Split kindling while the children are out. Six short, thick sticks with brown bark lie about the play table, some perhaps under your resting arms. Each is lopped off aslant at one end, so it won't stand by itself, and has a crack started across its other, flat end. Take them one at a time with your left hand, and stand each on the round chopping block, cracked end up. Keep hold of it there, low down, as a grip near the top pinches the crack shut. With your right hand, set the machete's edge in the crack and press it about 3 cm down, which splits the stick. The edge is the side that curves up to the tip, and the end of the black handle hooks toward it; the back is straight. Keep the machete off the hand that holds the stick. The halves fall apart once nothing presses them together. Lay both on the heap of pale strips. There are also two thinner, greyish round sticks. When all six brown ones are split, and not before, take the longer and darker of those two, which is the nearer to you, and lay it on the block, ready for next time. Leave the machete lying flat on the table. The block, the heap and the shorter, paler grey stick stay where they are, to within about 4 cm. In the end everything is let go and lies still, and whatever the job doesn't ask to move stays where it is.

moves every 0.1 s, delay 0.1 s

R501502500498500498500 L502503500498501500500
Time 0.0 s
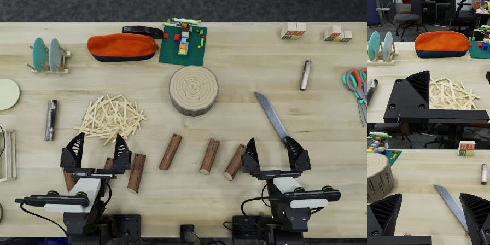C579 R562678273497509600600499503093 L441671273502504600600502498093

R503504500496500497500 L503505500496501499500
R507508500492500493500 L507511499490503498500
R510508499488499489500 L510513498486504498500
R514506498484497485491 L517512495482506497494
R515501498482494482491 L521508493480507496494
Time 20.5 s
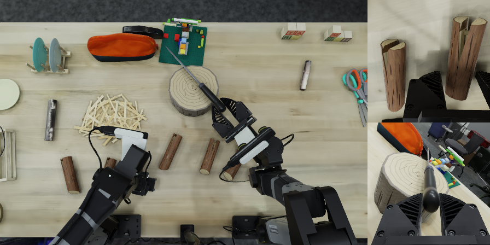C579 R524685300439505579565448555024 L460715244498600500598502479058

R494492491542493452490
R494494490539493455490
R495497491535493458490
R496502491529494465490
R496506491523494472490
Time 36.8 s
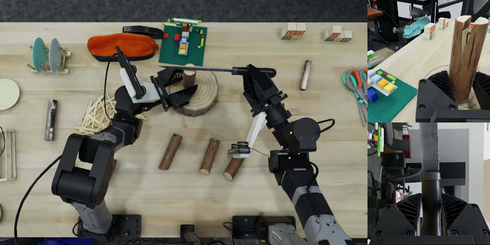C579 R538654312447496585500400495028 L507682318590503544544499410035

R501504500
R501503500
hold
hold
hold
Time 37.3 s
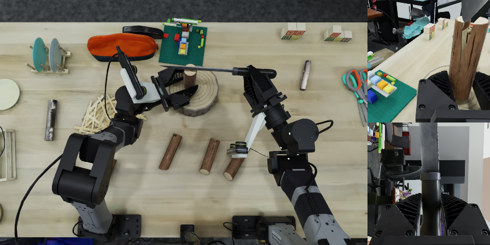C579 R539655312449496586499400495028 L507682318590503543543499410035

hold
hold
R500500501
R501500501
hold
R501498500
R501498500
R501498500
R501498500
R501498500
R500498500
R500498500
R499498500
R499498500
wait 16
R501499501500501501490
R502499501
R502503501498502501490
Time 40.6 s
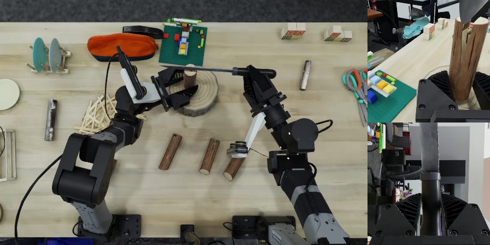C579 R538655313449496586499400495028 L507682318590503543543499410035

R502508501496502500490
R502515501494502500490 L500503500
R503519501493502500490 L500505500
R503526501493502500490 L500507500
R503535501492502500490 L500509500
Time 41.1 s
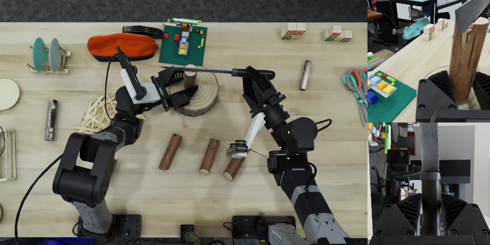C579 R538658313449500586500400499028 L507682318590502543543500410035

R503541500493502500490 L500508500
R503544498494502500490 L500508501
R503540497493502499490 L500508500
R503538496491502498490 L500508500
R504535495492502497490 L500508500
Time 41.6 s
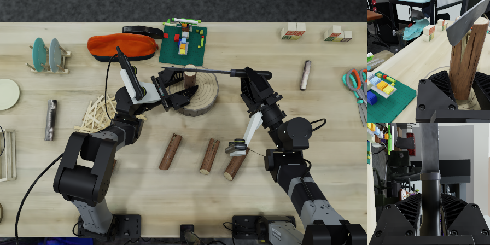C579 R538662314448498586502400498028 L507682318590502543543500410035

R504534495492502497490 L500508500
R503535495492502497490 L500508500
R503534495492502497490 L500508500
R503529496493502497490 L500508500
R502519498496502497490 L500508500
